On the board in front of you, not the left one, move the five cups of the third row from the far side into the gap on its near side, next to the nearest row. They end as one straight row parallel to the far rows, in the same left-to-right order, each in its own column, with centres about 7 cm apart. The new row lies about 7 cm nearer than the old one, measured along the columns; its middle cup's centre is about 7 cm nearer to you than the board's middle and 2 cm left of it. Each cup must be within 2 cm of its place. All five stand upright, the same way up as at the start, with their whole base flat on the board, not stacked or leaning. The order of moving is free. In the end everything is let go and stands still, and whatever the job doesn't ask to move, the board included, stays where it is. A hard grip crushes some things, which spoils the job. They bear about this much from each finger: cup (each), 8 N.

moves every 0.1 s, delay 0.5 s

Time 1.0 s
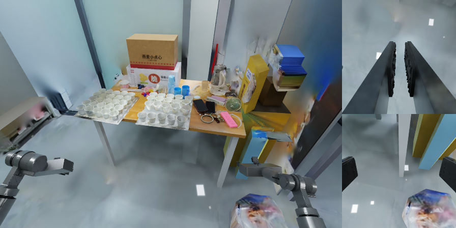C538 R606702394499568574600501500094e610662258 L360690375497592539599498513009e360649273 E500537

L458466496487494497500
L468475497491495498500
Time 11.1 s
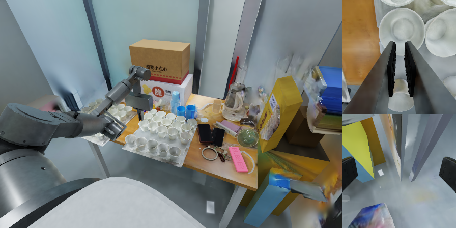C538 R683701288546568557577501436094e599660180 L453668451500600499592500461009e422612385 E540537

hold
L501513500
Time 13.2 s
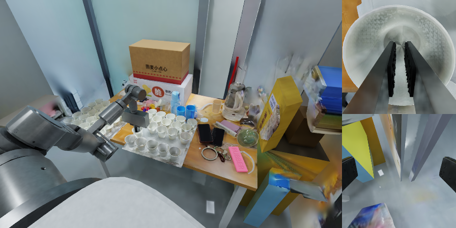C538 R683701288546568557577501436094e599660180 L447687436500600500592500461009e413630371 E540537

L503469505
L505462507
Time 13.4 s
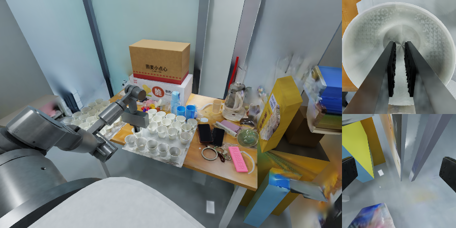C538 R683701287546568557577501436094e599660180 L447687436500600500592500461009e412630371 E540537

L519470511
L532481513
L541490515
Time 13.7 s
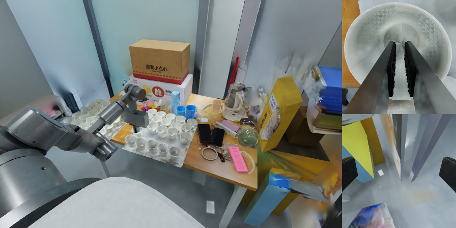C538 R683701288546568557577501436094e599660180 L446684436499600499592500461009e413629372 E540537

L546496518
L538502515
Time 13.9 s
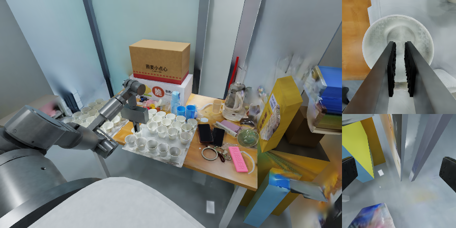C538 R683701287546568557577501436094e599660180 L447677437500600499592500461009e414626375 E540537

L529505511
L515503506
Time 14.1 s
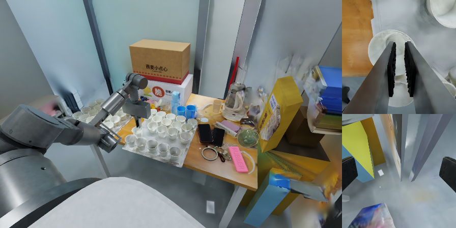C538 R683701287546568557577501436094e599660180 L452671440500600499592500461009e418622379 E540537

L504500501
hold
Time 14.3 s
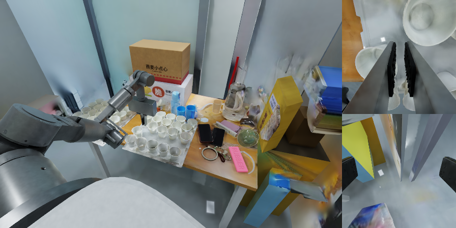C538 R683701287546568557577501436094e599660180 L461670443499600499592500461009e425618382 E540537

hold
hold
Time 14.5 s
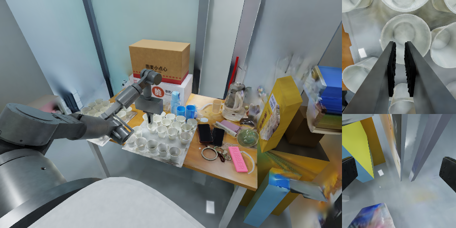C538 R683701287546568557577501436094e599660180 L469670446500600500592500461009e432615383 E540537

L498512500
L496524499
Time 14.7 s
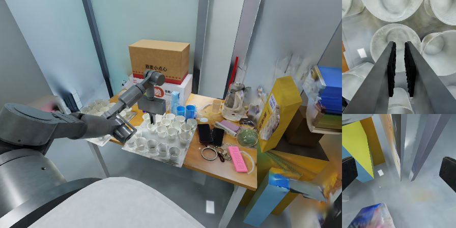C538 R683701287546568557577501436094e599660180 L471671447500600499592500461009e434614384 E540537

L496532498
L497535499
L498527499
L500517499
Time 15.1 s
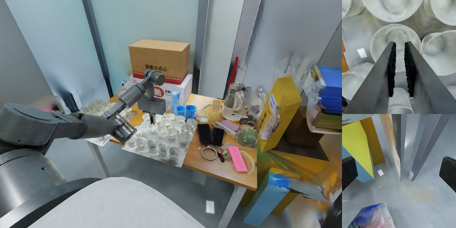C538 R683701287546568557577501436094e599660180 L472672447500600500592500461009e434615384 E540537

L497507492
L493501485
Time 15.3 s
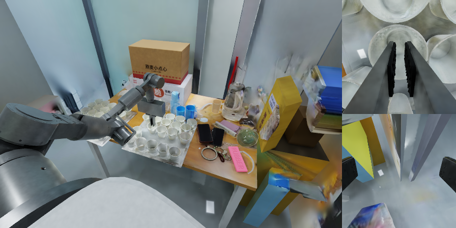C538 R683701287546568557577501436094e599660180 L470679447500600500592500461009e433617382 E540537

L490501478
L489500475
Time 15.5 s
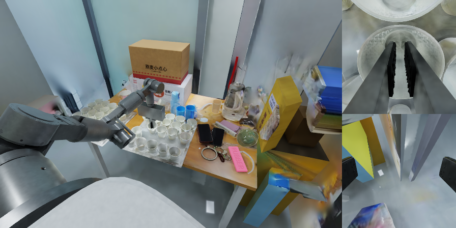C538 R683701287546568557577501436094e599660180 L470684447500600500592500461009e432619381 E540537

L488500474
L488500473
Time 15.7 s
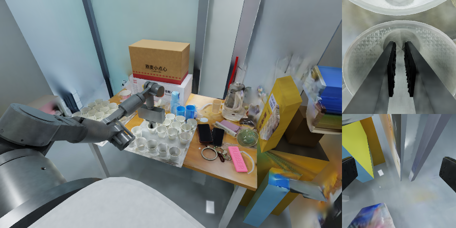C538 R683701287546568557577501436094e599660180 L470687445500600500592500461009e431621379 E540537

L491501479
L494501486
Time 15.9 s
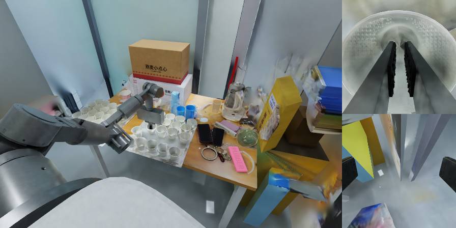C538 R683701287546568557577501436094e599660180 L468687442500600500592500461009e430624378 E540537

L497500494
L499501499
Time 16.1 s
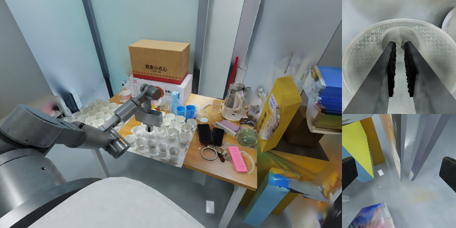C538 R683701287546568557577501436094e599660180 L465686435500600500592500461009e426629373 E540537

L500500500
hold
